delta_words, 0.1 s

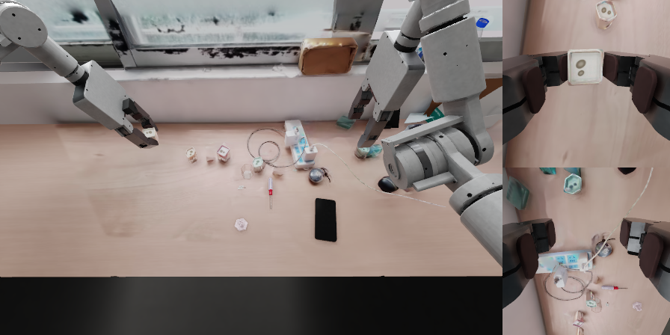R 349 593 514, 2 100 0, 0 0 -100, 101. L -351 671 544, 30 95 9, 18 4 -98, 44. Base. Head 0 58. Camera 794, 0 85 53, 100 0 0

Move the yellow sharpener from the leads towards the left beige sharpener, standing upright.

R right 0 L left 3 down 87 near 12 tipnear 1 close 1 B500500499
